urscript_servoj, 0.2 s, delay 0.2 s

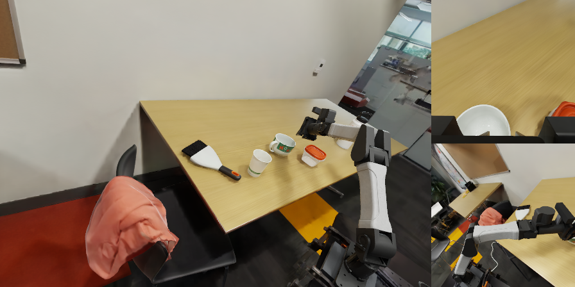R joints -50 146 120 -3 1 7, 517 436 149, 68 55 -49, 58 -81 -10, 35. Camera -640 215 645, 71 43 -55, 65 -70 29
servoj([-0.8757, 2.5493, 2.0863, -0.0530, 0.0101, 0.1259])
rq_move(134)

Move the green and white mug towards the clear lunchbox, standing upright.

servoj([-0.8481, 2.4194, 1.8406, 0.0436, 0.0710, 0.0730])
rq_move(137)
